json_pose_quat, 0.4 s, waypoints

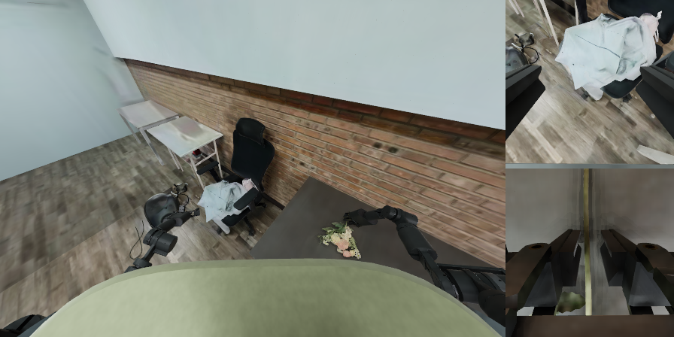R 554 -613 26, 34 -6 -94, -66 -72 -20, 19. L 593 396 148, 74 -2 -67, -1 -100 2, 78. Base. Camera 120 0 932, 73 1 -69, -1 -100 -2
{"right": {"position": [0.554, -0.613, 0.026], "rotation": [0.038, -0.912, 0.370, -0.173], "gripper": 0.019}, "left": {"position": [0.593, 0.396, 0.148], "rotation": [0.009, 0.915, -0.001, 0.404], "gripper": 0.078}, "base": [0.000, 0.000, 0.000]}

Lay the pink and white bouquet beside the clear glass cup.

{"right": {"position": [0.557, -0.608, 0.035], "rotation": [0.040, -0.912, 0.369, -0.173], "gripper": 0.000}}
